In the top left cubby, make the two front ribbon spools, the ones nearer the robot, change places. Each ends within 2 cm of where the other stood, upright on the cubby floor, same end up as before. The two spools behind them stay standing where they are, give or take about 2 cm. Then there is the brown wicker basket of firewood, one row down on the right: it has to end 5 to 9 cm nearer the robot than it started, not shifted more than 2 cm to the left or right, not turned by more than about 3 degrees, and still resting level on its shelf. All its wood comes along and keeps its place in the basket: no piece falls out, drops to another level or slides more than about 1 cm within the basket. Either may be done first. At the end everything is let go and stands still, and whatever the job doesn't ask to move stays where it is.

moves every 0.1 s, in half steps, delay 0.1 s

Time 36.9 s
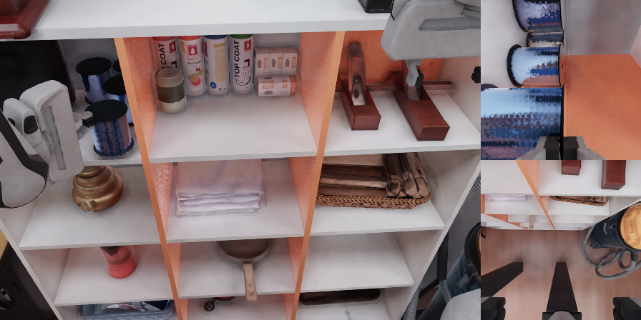C543 R570576372500600501600500509078e581521251 L422625415559512580506401511003e425520315

L505496493
L503494495
L504494497
L502494498
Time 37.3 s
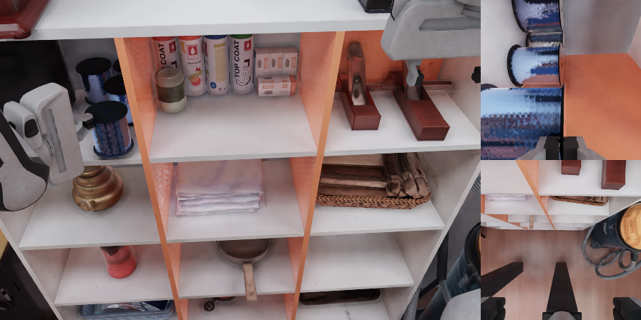C543 R570576372500600501600500509078e581521251 L423625415559512580506401510003e425520315

L502494498
L502494498
L502494498
L502494498
L500494498
L500494498
L500496498
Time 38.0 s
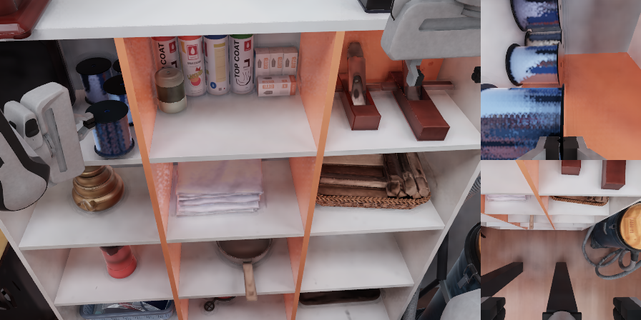C543 R570576372500600501600500509078e581521251 L423625415559511580506401509003e425520315

hold
hold
hold
hold
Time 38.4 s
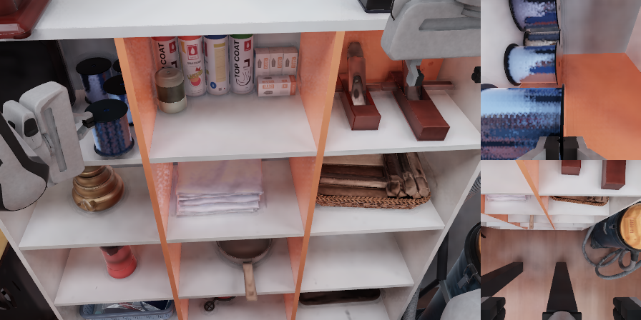C543 R570576372500600501600500509078e581521251 L423624414559511580506401509003e425520314

hold
hold
hold
L478500514
L457500525500498500498
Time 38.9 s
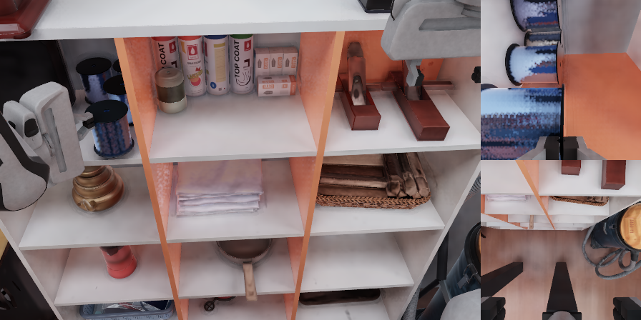C543 R570576372500600501600500509078e581521251 L423624414559511580506401509003e425520314

L431500539500496500498
L414502549500496500498
L423510550
L426520562496500499498
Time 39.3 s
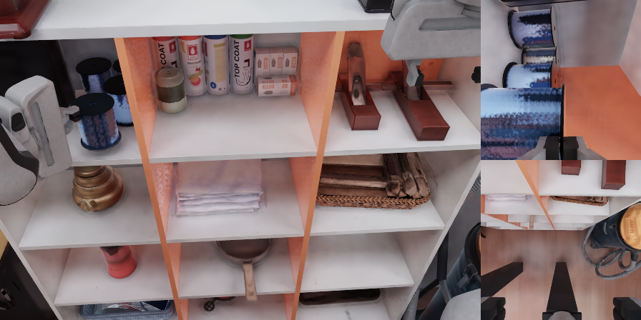C543 R570576372500600501600500509078e581521251 L414621417554510583506400507003e424520315

L432528571494502499498
L444532569494504499498
L454532584493504497498
L464532593493502497498
